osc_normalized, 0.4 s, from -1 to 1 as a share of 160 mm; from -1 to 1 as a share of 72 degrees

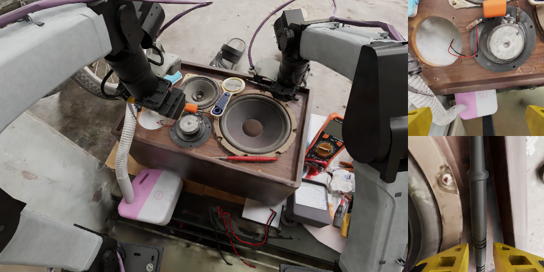R 482 -146 24, 25 -10 -96, 89 -38 27, 20. L 318 168 148, 12 -3 -99, -30 -95 -1, 79. Camera 45 2 565, 45 11 -89, 12 -99 -6

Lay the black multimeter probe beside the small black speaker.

[-0.001, 0.006, 0.000, 0.000, 0.000, 0.000, 0.58, -0.093, 0.157, 0.167, -0.015, -0.049, 0.042, -0.69]
